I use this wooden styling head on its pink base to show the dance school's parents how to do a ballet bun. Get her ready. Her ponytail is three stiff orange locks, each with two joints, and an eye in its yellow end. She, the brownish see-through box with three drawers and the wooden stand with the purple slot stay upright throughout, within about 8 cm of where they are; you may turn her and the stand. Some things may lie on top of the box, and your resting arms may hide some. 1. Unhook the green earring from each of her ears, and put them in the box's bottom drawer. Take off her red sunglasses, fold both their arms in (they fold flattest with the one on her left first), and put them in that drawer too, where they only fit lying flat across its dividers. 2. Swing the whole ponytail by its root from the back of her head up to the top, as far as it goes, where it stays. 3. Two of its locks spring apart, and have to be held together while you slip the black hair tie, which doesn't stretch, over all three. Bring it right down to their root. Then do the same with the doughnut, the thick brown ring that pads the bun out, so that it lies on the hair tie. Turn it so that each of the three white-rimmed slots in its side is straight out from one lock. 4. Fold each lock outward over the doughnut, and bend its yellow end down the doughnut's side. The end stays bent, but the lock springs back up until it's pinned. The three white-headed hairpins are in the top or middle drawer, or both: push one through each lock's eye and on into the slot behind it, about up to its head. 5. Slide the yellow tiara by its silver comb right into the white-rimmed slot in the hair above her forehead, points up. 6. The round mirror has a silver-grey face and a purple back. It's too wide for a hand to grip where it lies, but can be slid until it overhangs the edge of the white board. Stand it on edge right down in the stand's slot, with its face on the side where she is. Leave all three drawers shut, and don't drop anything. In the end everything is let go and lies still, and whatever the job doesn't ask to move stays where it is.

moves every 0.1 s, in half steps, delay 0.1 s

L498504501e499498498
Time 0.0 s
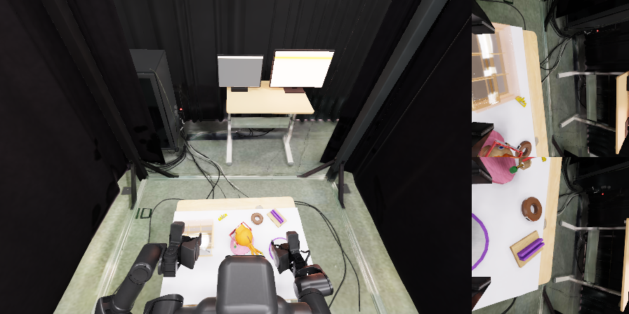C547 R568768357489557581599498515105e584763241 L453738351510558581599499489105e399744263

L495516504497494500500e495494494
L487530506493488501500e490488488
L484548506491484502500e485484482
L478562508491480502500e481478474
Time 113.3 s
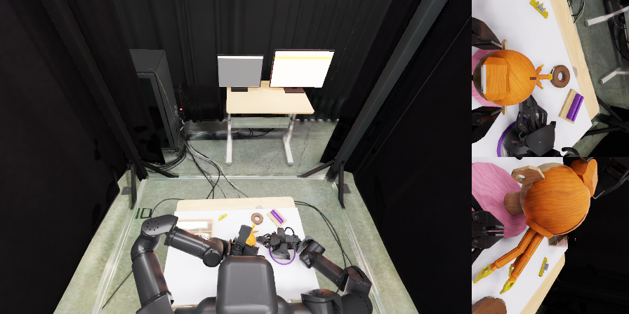C547 R537794363407531520521500598000e625736289 L520768349526576559591500459075e424700327

L500502500500500500467
L500500500500500500467
L500500500500500500476
L500500500500500500488
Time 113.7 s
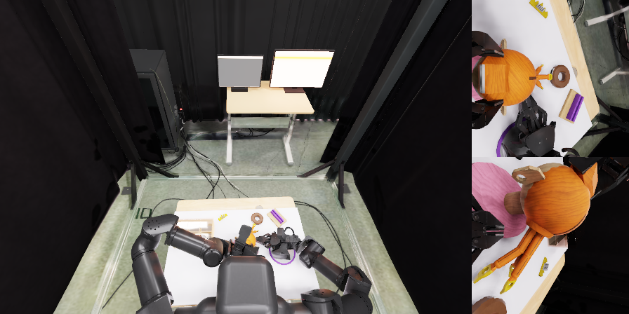C547 R537794363407531520521500598000e625737289 L520768349526576559591500459056e424699328

L500500500500500500487
L500500500500500500487
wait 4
R481502503
R461504507
R450504506
R450504506
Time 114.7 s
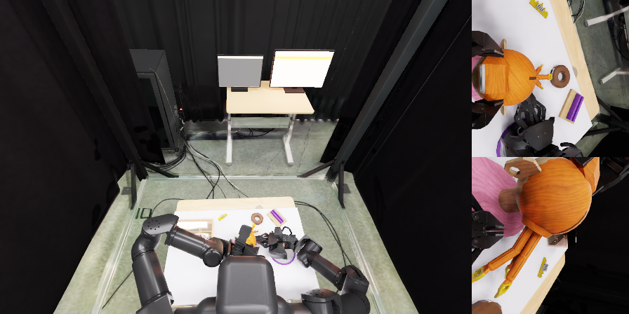C547 R532795364407531520521500598000e623738290 L520768349526576559591500459056e424699328

R462498514
R470498517
R496480529
R511464538
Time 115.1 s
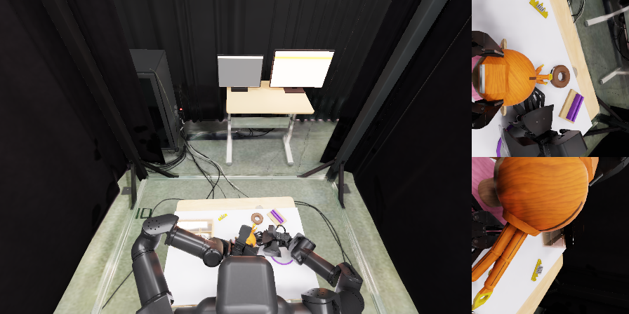C547 R526795366407531519520501598000e620740293 L520768349526576559591500459056e424699328

R518446543
R516436541
R511432532
R508430525
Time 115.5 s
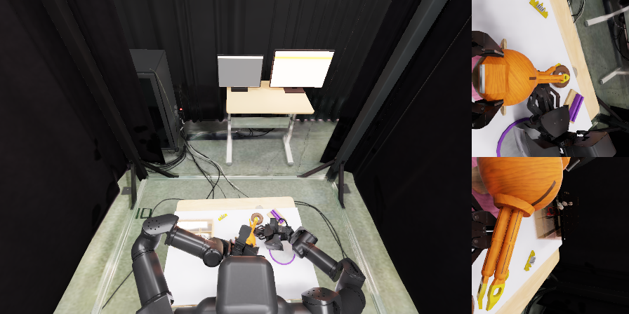C547 R528786373407532519521501598000e622737295 L520768349526576559591500459056e424699328

R505428512
R501426504
R493424495
R490428488
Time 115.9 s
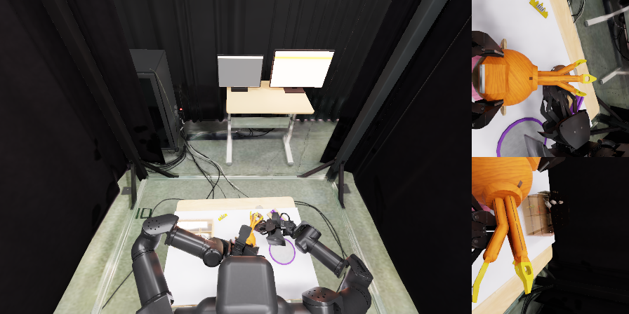C547 R529775374407532520521501598000e626731295 L520768349526576559591500459056e424699328

R487440482
R489452481
R488462479
R489466481
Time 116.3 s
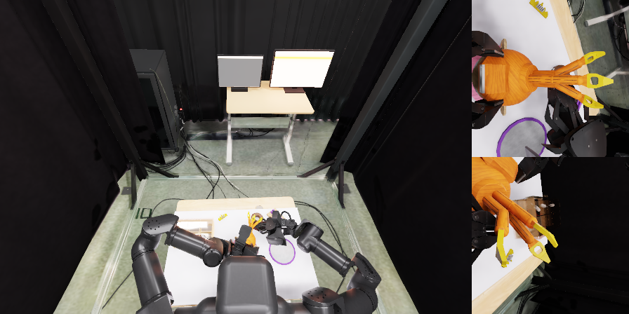C547 R527765371407532520521501598000e629726294 L520768349526576559591500459056e424699328

R522470492
R554472505
R564476511
R546490511
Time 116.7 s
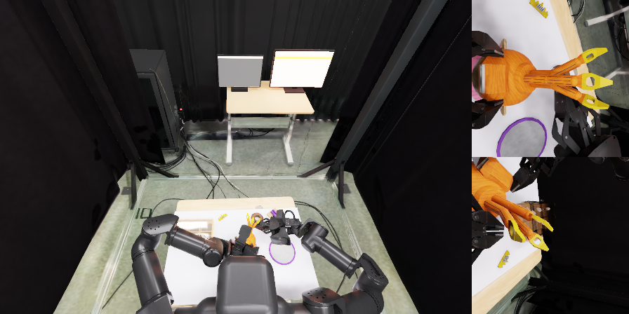C547 R532760370407530519520500598000e632722292 L520768349526576559591500459056e424699328

R539492503
R539490496
R540492498
R531494497
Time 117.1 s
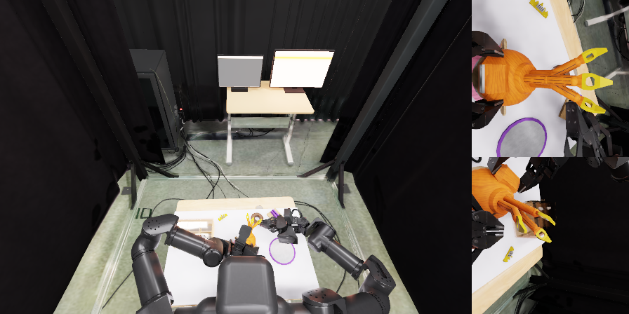C547 R540757370407531519520500598000e635718289 L520768349526576559591500459056e424699328

R526494499
R521496500
R518496500
R517496499
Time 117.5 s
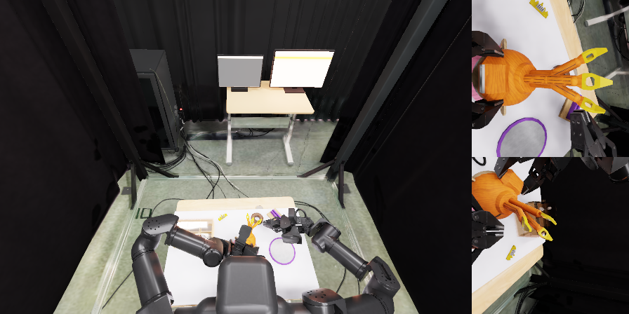C547 R544756370407531519520500598000e637716287 L520768349526576559591500459056e424699328

R517496499
R517496499
R514498498
R508500501
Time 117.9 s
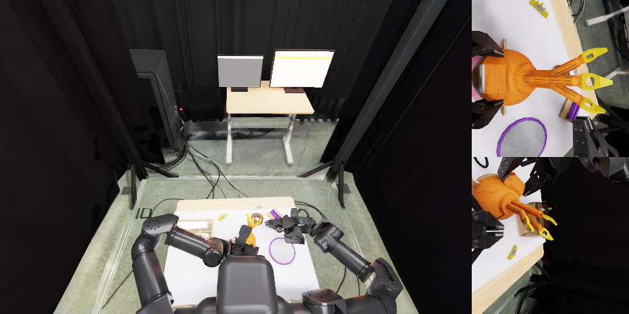C547 R547755369407531519520500598000e638714286 L520768349526576559591500459056e424699328

R504500502
hold
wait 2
L493500504500506500490
L488498507500510500490
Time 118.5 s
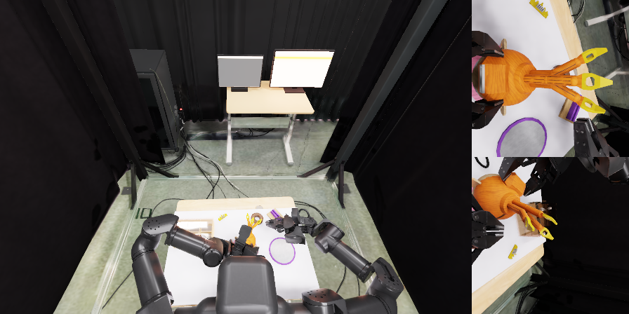C547 R548755369407531520521500598000e638714286 L520768349527576559591500458056e424698328

L485498507500510500490
L485498510500508500490
L486498512501508502490
L485498513501506502490
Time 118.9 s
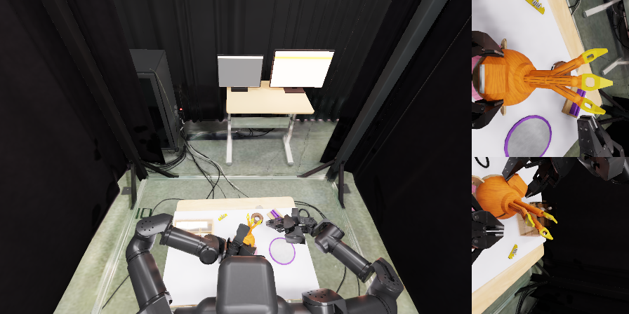C547 R548755369407531520521500598000e638714286 L519768349532577556587499451056e420696326

L486498514501504502490
L486498514503504500490
L487498516
L487498516501502502490
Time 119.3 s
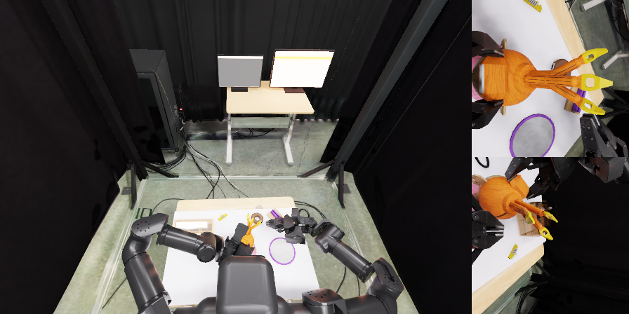C547 R548755369407531520521500598000e638714286 L517768350535577554584499446056e417694324

L488498513501504502490
L487498516
L489498515503500500490
L489500515503502500490
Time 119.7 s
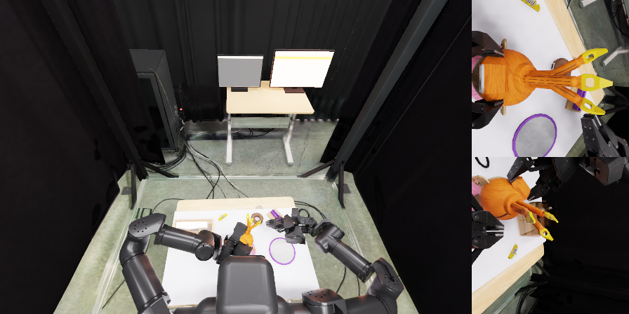C547 R548755369407531520521500598000e638714286 L516768350537577552582499443056e415693323

L487500516
L487500516501502502490
L487500516
L487500516501500502490
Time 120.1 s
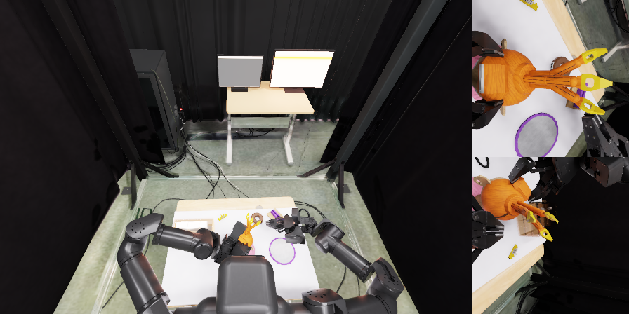C547 R548755369407531520521500598000e638714286 L515768351539577551580499440056e414692322

L484500516503502500490
L484500516
L486502514501500502490
L489500512
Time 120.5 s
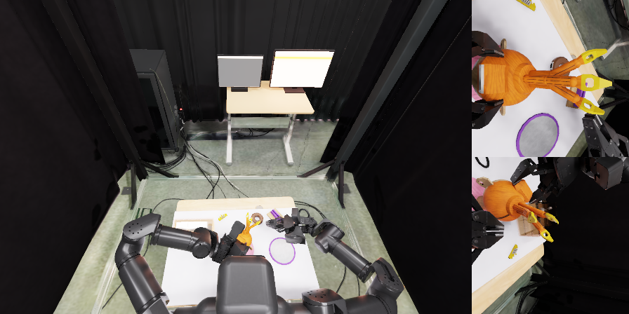C547 R548755369407531520521500598000e638714286 L514768352540577550579499438056e413691321

L492500512
L493500511
L493500511
L493500511
L493500511
L493500511
L493500511
L493500511
L493500511
L493500511
L493500511
L493500511
L493500511
R500500500500500500540 L493500511501498502521
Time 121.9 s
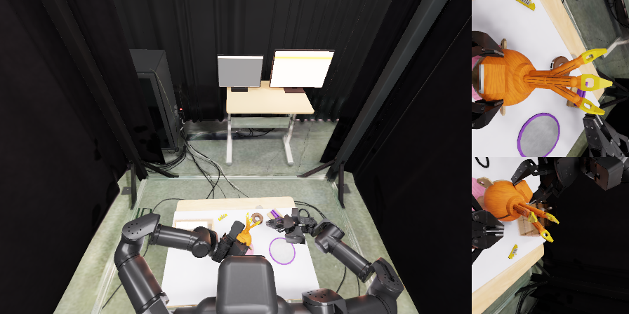C547 R548755369407531520521500598000e638714286 L514768352541577549578499438056e412691321

R500500500500500500540 L493500511501498502521
R500500500500500500540 L495500509503498500516
R500500500500500500540 L500500500500500500505
R500500500500500500534 L502502496
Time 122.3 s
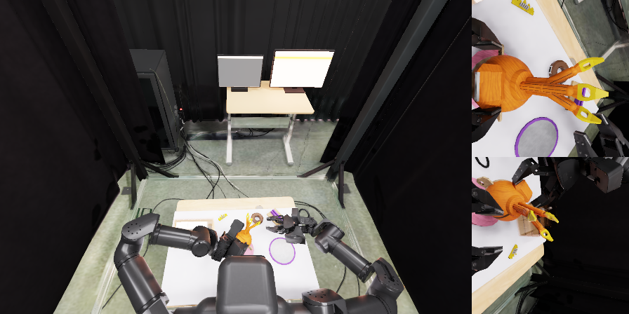C547 R548755369407531520521500598046e638714286 L513768354539576551579500439075e412690321

R500500500500500500522 L502500496
R500500500500500500508
hold
hold
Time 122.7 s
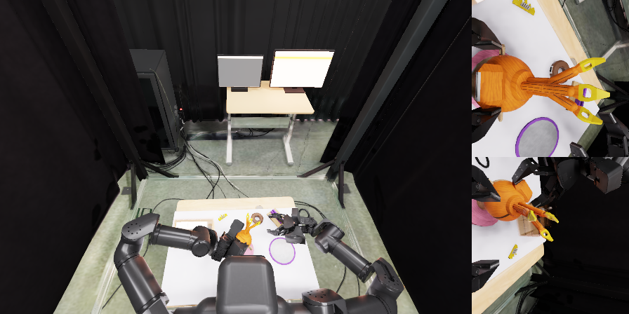C547 R548755369407531520521500598073e638714286 L513768354539577551579500439075e412690321

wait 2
L496490495
L492480491502500499500
L489474491
L491474489
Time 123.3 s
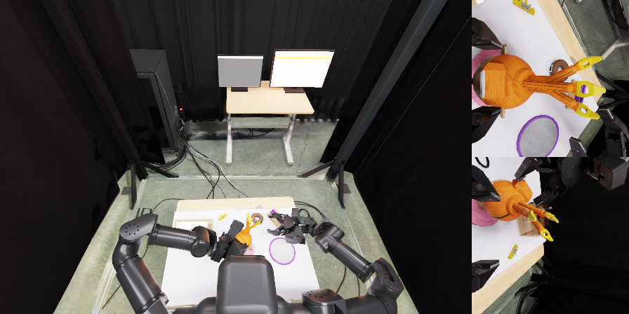C547 R548755369407531520521500598073e638714286 L512766352540577551579500438075e411689320

L489472491502498499500
L491476492
L501480504510500494500
L510478515517500489500
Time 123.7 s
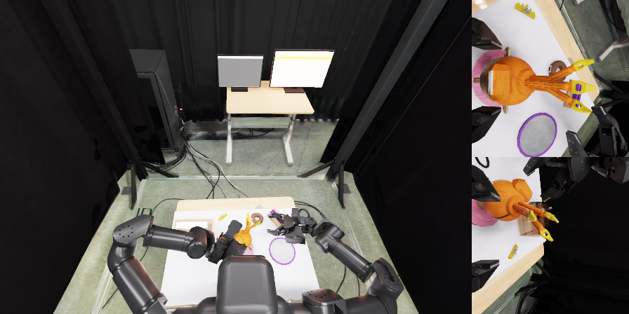C547 R548755369407531520521500598073e638714286 L511760350541575552579500439075e408688318

L510482515515498487500
L507488512512498490500
L506492513511500491500
L507492515511500491500
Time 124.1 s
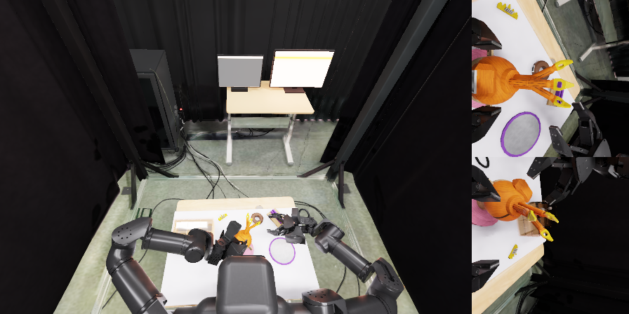C547 R548755369407531520521500598073e638714286 L513756353547565560579500438075e406690317

L509494516509498492500
L507496515508498494500
L507494512508500494500
L506496510508500494500
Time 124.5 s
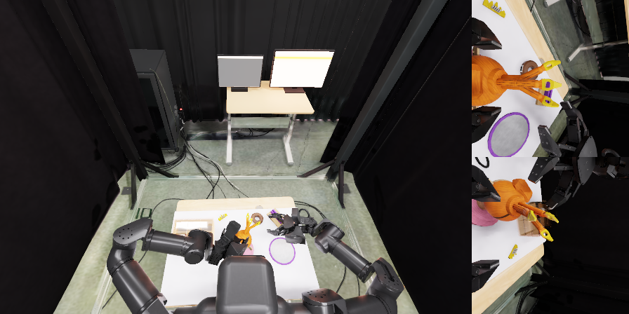C547 R548755369407531520521500598073e638714286 L516754356550558564579500438075e406693316

L503498510506498495500
L502500509505498496500
L503498510505498496500
L505498509505500496500
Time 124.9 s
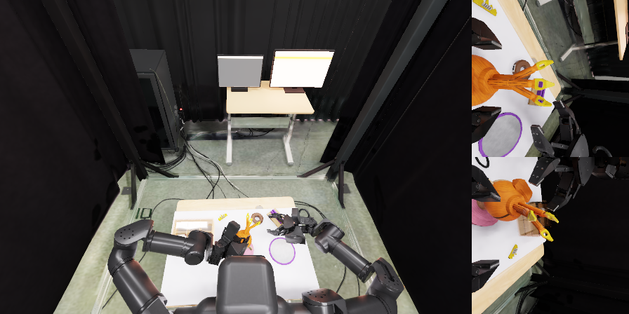C547 R548755369407531520521500598073e638714286 L517753358552553567579500438075e406694316

L504498507505500496500
L502500506
L502500506503498497500
L504498507
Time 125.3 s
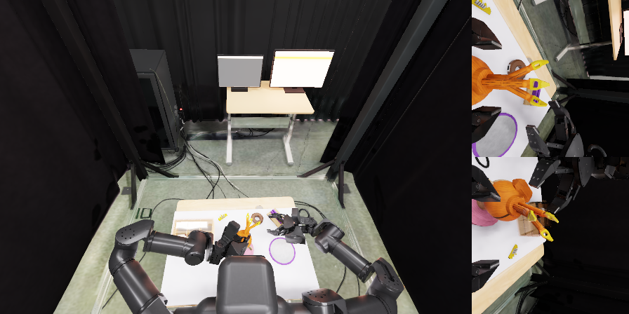C547 R548755369407531520521500598073e638714286 L518752359553550568579500438075e407695317

L502500506503500497500
L501498507
L500500506503498497500
L500500506503498497500
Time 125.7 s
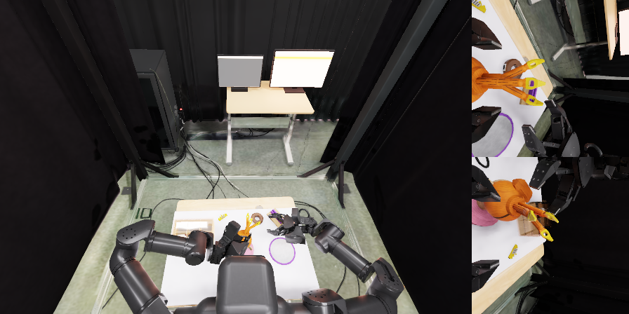C547 R548755369407531520521500598073e638714286 L519751360554547569579500438075e407696317

L501502504503500497500
L502500506
L502500506503498497500
L502498506
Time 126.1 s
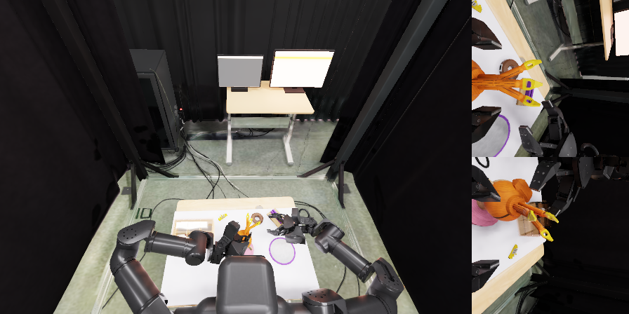C547 R548755369407531520521500598073e638714286 L519751361555545571579500438075e407697317

L501500504503500497500
L500500506
L498502504
L497502503
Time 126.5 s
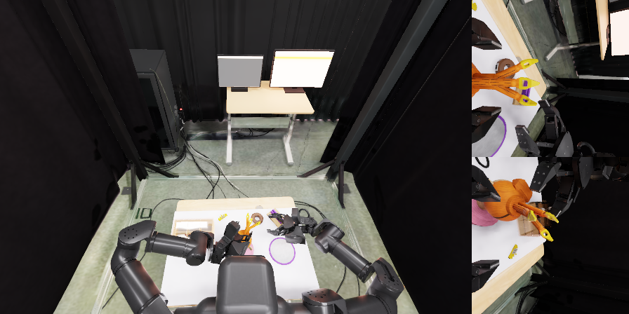C547 R548755369407531520521500598073e638714286 L520750362556543571579500438075e407698317

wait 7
R495502488500502497500 L498500501
R492506478499502496500 L497498503
R489508468498502494500 L496496501
R489510468496502493500 L496496501
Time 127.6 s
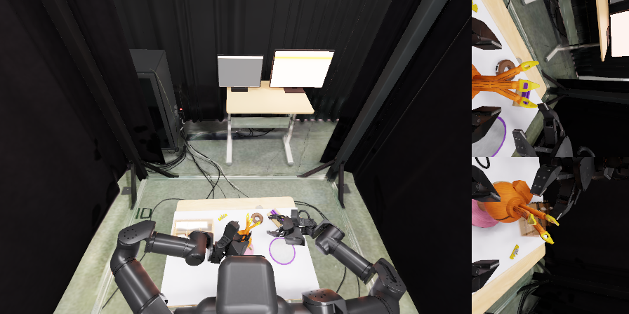C547 R547756367408533521523500597073e639712285 L519750362555543572579500439075e407698317

R487508466498502494500 L497496500
R486508468496502495500 L497498500
R486510468496500495500 L496498498
R488508471498500494500 L496498498
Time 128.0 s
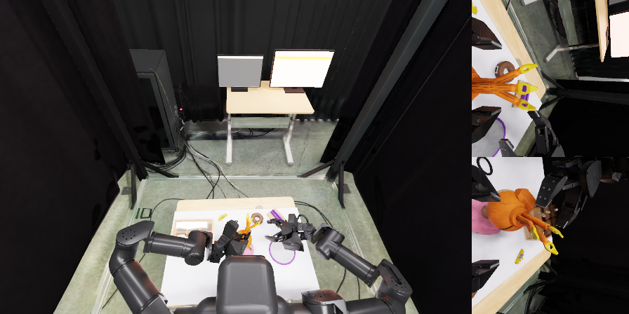C547 R545757362410537523525501597073e640708282 L518750363555542572579500439075e406697316

R490508472498502494500 L499496498
R488508471498502494500 L499496498
R486508468496502495500 L497496500
R486508468496502495500 L497496500
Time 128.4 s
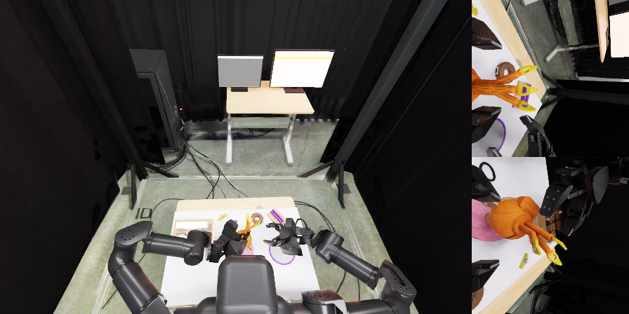C547 R543759357412541524527501596073e641706280 L518749363555543572579500439075e405697316

R486508468498502494500 L496496498
R487508469498502494500 L496496498
R487508469498502494500 L497496500
R490508472
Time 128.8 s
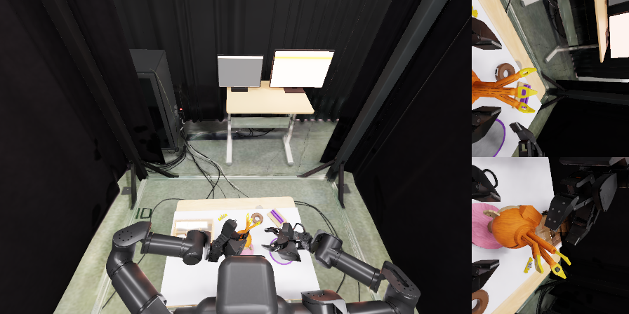C547 R541760351414545525529501596073e642703279 L517749363555543572579500439075e404696315

R487508472496502495500 L499498498
R485512473498502494500 L496496498
R481510471498502494500 L496496498
R482514473496502495500 L497496500
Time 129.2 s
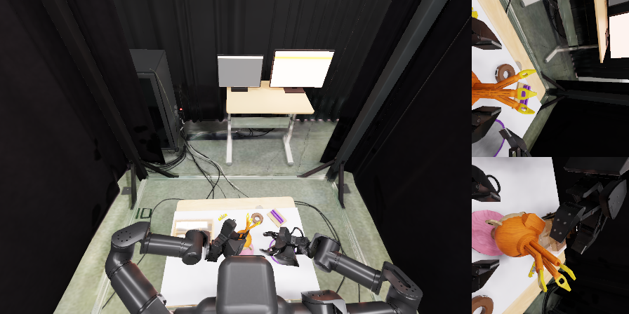C547 R539761347416548526531501595073e643702278 L516748363555543572579500439075e404696314

R483512470496502495500 L497498500
R484512472498502494500 L496496498
R481510471498502494500 L496496498
R486508480
